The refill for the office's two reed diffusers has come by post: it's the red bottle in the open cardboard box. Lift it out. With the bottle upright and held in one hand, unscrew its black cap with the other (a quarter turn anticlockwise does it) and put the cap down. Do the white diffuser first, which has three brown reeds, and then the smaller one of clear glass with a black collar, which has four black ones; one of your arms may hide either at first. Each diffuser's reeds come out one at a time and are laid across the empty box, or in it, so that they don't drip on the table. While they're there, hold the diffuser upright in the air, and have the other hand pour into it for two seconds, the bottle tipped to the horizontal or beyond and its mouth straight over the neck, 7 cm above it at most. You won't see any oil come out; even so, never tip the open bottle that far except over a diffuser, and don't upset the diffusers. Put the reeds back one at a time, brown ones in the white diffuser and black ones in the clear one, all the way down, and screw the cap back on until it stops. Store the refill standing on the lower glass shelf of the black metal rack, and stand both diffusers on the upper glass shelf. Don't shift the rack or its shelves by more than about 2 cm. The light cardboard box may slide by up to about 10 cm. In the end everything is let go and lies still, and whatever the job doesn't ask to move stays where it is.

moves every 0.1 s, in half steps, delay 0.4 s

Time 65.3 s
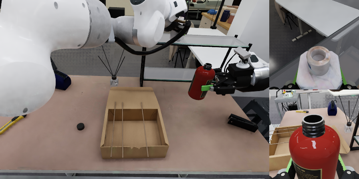C539 R566587369403524508509500600070e636512258 L556556432560547565574499433059e444534305

L498506501498500501521
L498502501498500501521
L498502501498500501521
L500496500500500500514
L484484479502500499505
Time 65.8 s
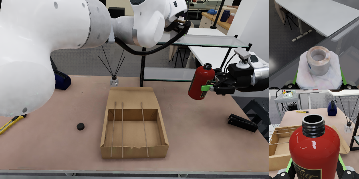C539 R565587369403524508509500600070e636512258 L556556432560547565574499433059e444534305

L466472462
L435454431500500500500
L419450415497500502500
L407490406484498505460
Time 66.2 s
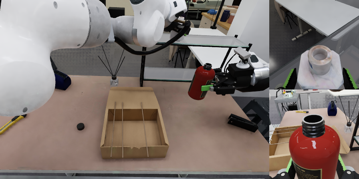C539 R565587369403524508509500600070e636512258 L556556431560548565574499433080e443533303

L407534406473496506460
L413572417466494508460
L420578421465494507460
L421584423461494509462
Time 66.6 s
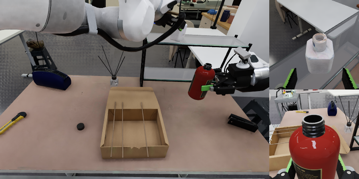C539 R565587369403524508509500600070e636512258 L543548418560549563574497433079e431520293

L422584425462492510471
L423582422460486514480
L424580421459482517489
L423580419458478520500
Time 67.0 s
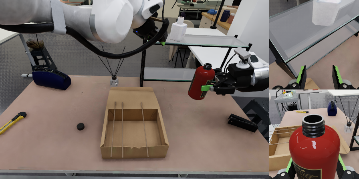C539 R565587369403524508509500600070e636512258 L525562401554567551577485438045e417511281

L425578418457476522500
L428580415458472527500
L430578415457468529500
L435576420458468531500
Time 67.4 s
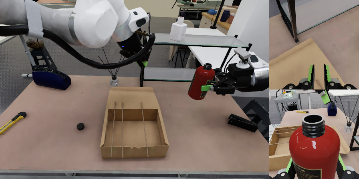C539 R565587369403524508509500600070e636512258 L510580384542585532585476453020e408509275

L438570425460468530500
L452558440466472524500
L459548450473478520500
L474530467482486513500
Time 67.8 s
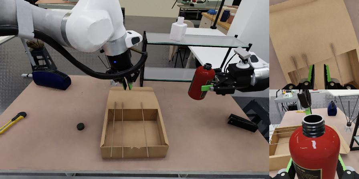C539 R565587369403524508509500600070e636512258 L495597366520598508596482480020e406508272

L480522477487490510500
L492508491495494503500
L496504498
hold
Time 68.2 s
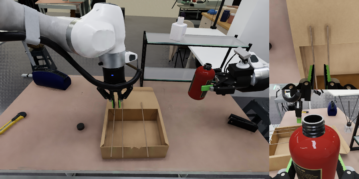C539 R565587369403524508509500600070e636512258 L485609353503599486600497500020e408509275

hold
hold
L500512479
L501524458
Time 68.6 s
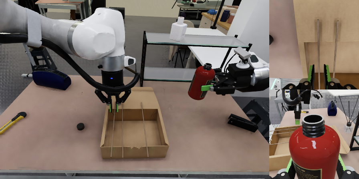C539 R565587369403524508509500600070e636512258 L483611351501598482600500504020e409509275

L502536448501502502500
L502540455
L500536479
L500532496
L500514504502500499480
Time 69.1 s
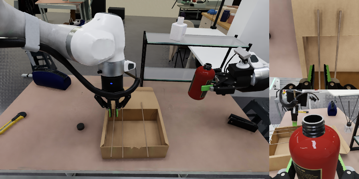C539 R565587369403524508509500600070e636512258 L483614345501598482600500503020e408508273

L501506502500500500480
L500500500500500500483
L500498500500500500493
hold
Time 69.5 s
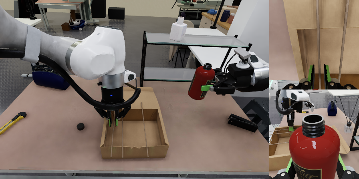C539 R565587369403524508509500600070e636512258 L483621341500598482600500503019e407508272

hold
hold
hold
hold
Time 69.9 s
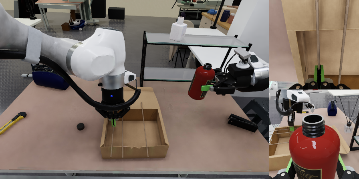C539 R565587369403524508509500600070e636512258 L483621341500598483600500503003e407508272

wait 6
L500474500
L500446500
L508404509507504496498
L516384516515506494498
L532380532526512489498
L542388540534518487498
L549396548539520484498
L549396548539520484498
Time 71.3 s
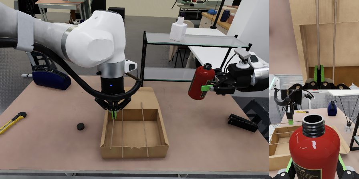C539 R565587369403524508509500600070e636512258 L485608343502599486600498501003e404508269

L549392548539520484498
L550392550539520484498
L550394550541520483498
L550394550541520483498
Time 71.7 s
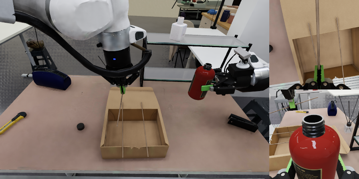C539 R565587369403524508509500600070e636512258 L494583352512599511598489486003e399507263

L549394548539520484498
L550392550539520484498
L550392550539520484498
L552392551539520484498
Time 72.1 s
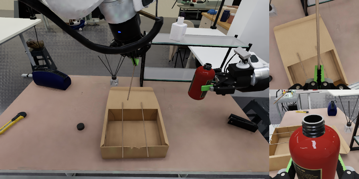C539 R565587369403524508509500600070e636512258 L504560362528589536593484468003e396508261

L552392551539520484498
L552390553541520483498
L549398548539520484498
L548404544536518486498
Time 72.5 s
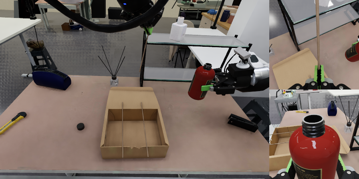C539 R565587369403524508509500600070e636512258 L514536372544572554585486449003e397508261

L539422535528516488498
L533432529522514490498
L521456520517510493498
L517468513512506493498
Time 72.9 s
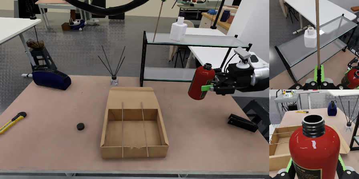C539 R565587369403524508509500600070e636512258 L524514382560548564576494435003e401508266

L508486507505502497498
L504494502
hold
hold
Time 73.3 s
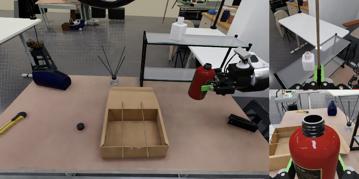C539 R565587369403524508509500600070e636512258 L530502387568534565570500428003e406508271

hold
hold
L514500524502500499498
L528500548504498495498
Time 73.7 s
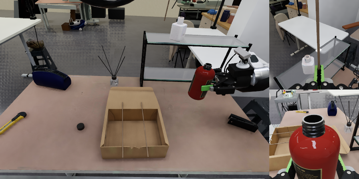C539 R565587369403524508509500600070e636512258 L531500388568533565569500428003e407508272

L552498590507496492498
L565496608508496491498
L568492618509496492498
L567490616509496492498
L558490600507496492498
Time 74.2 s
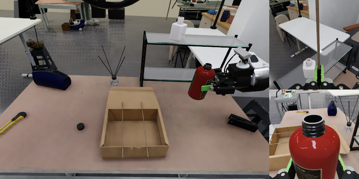C539 R565587369403524508509500600070e636512258 L535501395568531567570500429003e412510276

L551492588507498492498
L537492564506498494498
L528494548
L516504528
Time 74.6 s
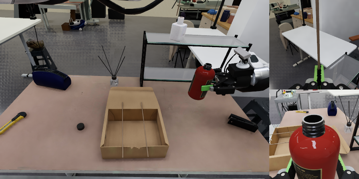C539 R565587369403524508509500600070e636512258 L548501417567522571572500431003e431520293

L506510515
L499516505
L500518500
L499518498
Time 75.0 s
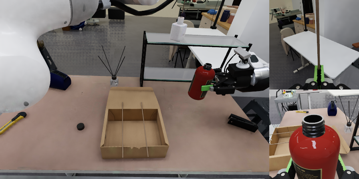C539 R565587369403524508509500600070e636512258 L555501430567518572573500432003e442533305

L497516499
L497514499
L497514499
L497508499
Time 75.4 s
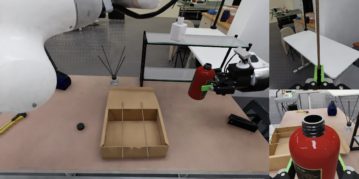C539 R565587369403524508509500600070e636512258 L556504431567518572573500432003e443535306

hold
hold
hold
hold
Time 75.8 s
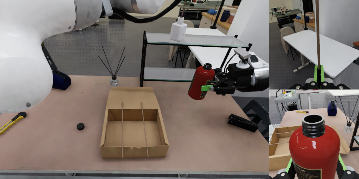C539 R565587369403524508509500600070e636512258 L556508431567518572573500432003e443534306

hold
hold
hold
hold
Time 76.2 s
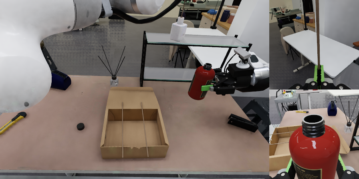C539 R565587369403524508509500600070e636512258 L555508431567518572573500432003e442533305

L500516500
L500532500
L500546504496498498498
L500544507492498498498
L499540510487496498498
L497540511485496497498
L499544510483496498498
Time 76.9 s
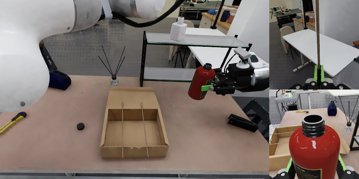C539 R565587369403524508509500600070e636512258 L555512431567518572573499432003e442533305

L500544507483496498498
L499538505486496499498
L500532504487496498498
L501518502493498500498
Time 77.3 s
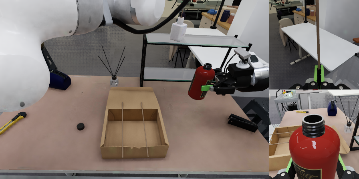C539 R565587369403524508509500600070e636512258 L555521433566524572575492434003e442533305

L501506502
hold
hold
hold
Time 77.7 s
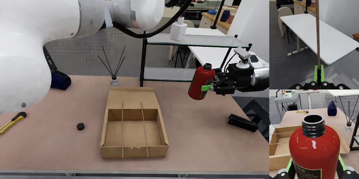C539 R565587369403524508509500600070e636512258 L555529434564531570576484437003e442533305

L501500502500498500514
L501500502500498500512
L501500502500500500510
hold
hold
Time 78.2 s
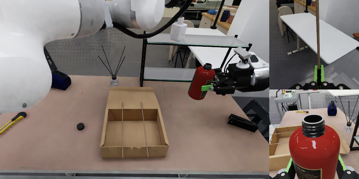C539 R565587369403524508509500600070e636512258 L555529434564531570576484437004e442533305

hold
hold
hold
hold
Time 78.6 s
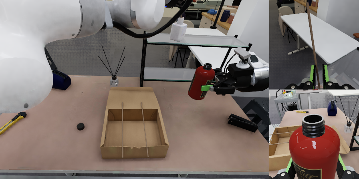C539 R565587369403524508509500600070e636512258 L555529434564531570576484437015e443534305

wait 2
L478494478
L458488455
L424494417497500502506
L409504395492500502506
L411548394480498505500
L422584404468498509500
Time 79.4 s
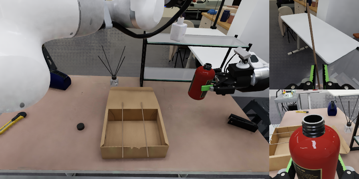C539 R565587369403524508509500600070e636512258 L553528432564531570576484437015e440531303

L435608415463498512500
L439604418462498510500
L439606418459496512500
L440608419457496513500
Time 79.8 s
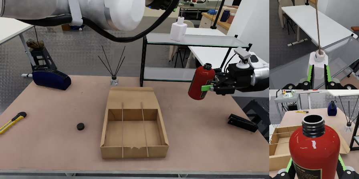C539 R565587369403524508509500600070e636512258 L537532413563540567577480439021e423515286

L440604419456492516500
L437604419458488520500
L437602419457484525500
L437602419453482527500
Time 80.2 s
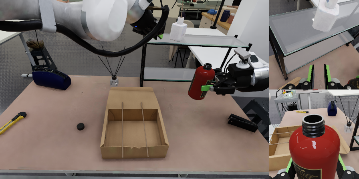C539 R565587369403524508509500600070e636512258 L525555396557563553580470448021e412510277

L438600420451478531500
L435600420453476534500
L439596422454478536500
L442594427455478533500
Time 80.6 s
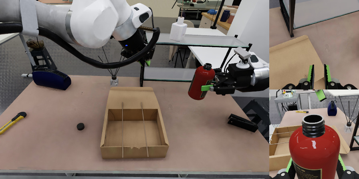C539 R565587369403524508509500600070e636512258 L512577379542585533589469466021e406508272

L453576442460480527500
L462562450467484523500
L473540465479488516500
L480528477486492512500
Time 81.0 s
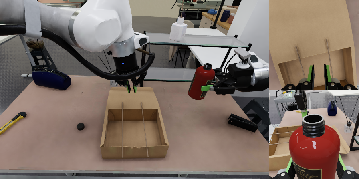C539 R565587369403524508509500600070e636512258 L499598362517599504598484490021e408509273

L491512489494496506500
L495504496
hold
hold
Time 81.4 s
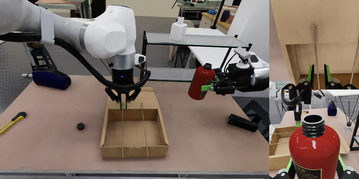C539 R565587369403524508509500600070e636512258 L492610352502599485600498502021e413510278

L497502499
hold
hold
hold
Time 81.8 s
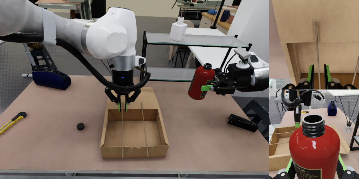C539 R565587369403524508509500600070e636512258 L492611351501598483600500503021e414510278

hold
L498512476
L501526453500498500500
L502538443
L503542452501496497500
L500538477
L500532493
L503514501502500499480
L503506501500502500480
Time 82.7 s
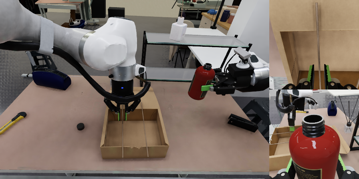C539 R565587369403524508509500600070e636512258 L492616343500598482600501504021e412509276

L502498499500502500483
L500498500500500500492
hold
hold
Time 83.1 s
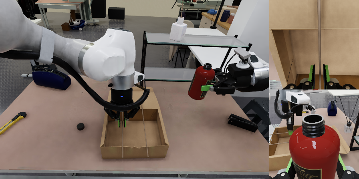C539 R565587369403524508509500600070e636512258 L492622341501598483600500505013e412509275

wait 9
L500470500
L500440500
L509394511510506497498
L516374523519510493498
L531370538531516489498
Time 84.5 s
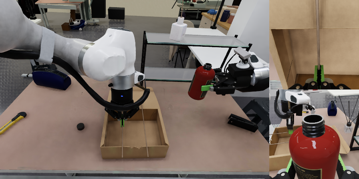C539 R565587369403524508509500600070e636512258 L492621341501598483600500505003e411509275

L538378545538520485498
L545384555544522484498
L543386554544522484498
L543382554544524484498
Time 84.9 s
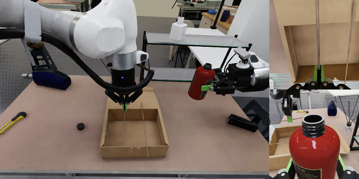C539 R565587369403524508509500600070e636512258 L495599345505600493600495499003e406508269

L544382556543524482498
L544382556544522484498
L544382556544522484498
L545382555542522485498
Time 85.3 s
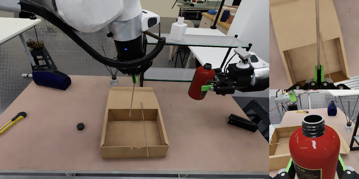C539 R565587369403524508509500600070e636512258 L504573356519596523597486480003e400507264

L544382556541522483498
L545382557543522482498
L547382558544522484498
L545388555542522485498
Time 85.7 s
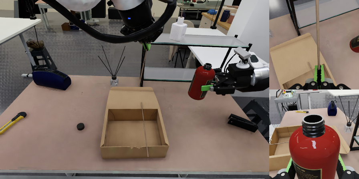C539 R565587369403524508509500600070e636512258 L513547367536580547589484458003e399507262

L546388552539522484498
L538408542533518485498
L533424537528516488498
L524450525519510493498
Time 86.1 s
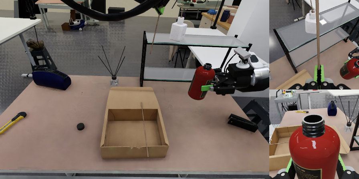C539 R565587369403524508509500600070e636512258 L522522378554557562579490440003e401507264

L515462519511508496498
L508486509
L504494502
L501504502
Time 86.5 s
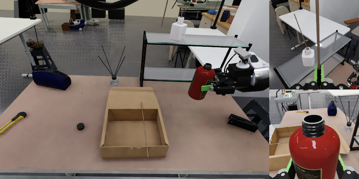C539 R565587369403524508509500600070e636512258 L529503386566536566571498429003e405508269

hold
hold
hold
hold
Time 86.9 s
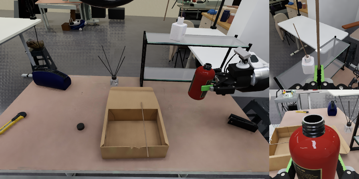C539 R565587369403524508509500600070e636512258 L531500388568533565569500428003e407508272

hold
L514498524502498496498
L528498548504498495498
L553500587508496493498
L566498607509496492498
L570492617508496491498
L569492615508496491498
L559490598507496492498
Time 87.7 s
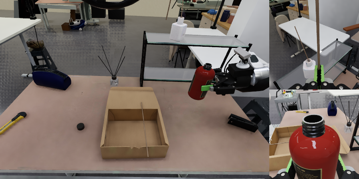C539 R565587369403524508509500600070e636512258 L534500395568531566570500428003e413510276

L552490586507496492498
L537492564504498495498
L528494548504498495498
L517504525
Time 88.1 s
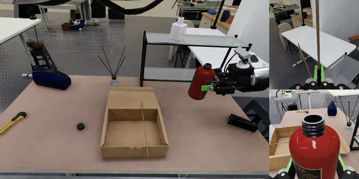C539 R565587369403524508509500600070e636512258 L548501418568522570572500431003e431520293

L509512511
L500518504
L497516502
L497518499
